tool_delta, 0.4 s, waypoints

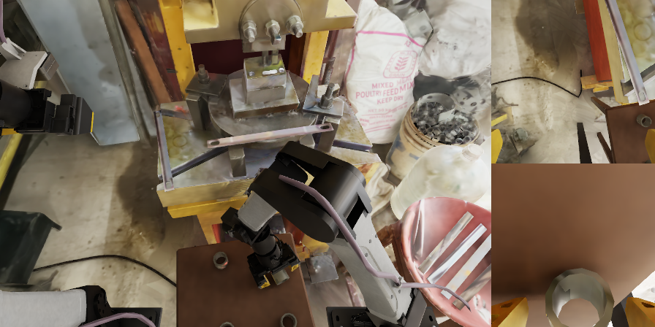R 68 772 197, 29 93 -24, 88 -16 44, 63. L -335 349 337, 2 90 44, 100 -2 -2, 94. Camera 1347, -2 81 58, 100 2 0

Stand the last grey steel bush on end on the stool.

R499500503499499499460 L500500500500500500501
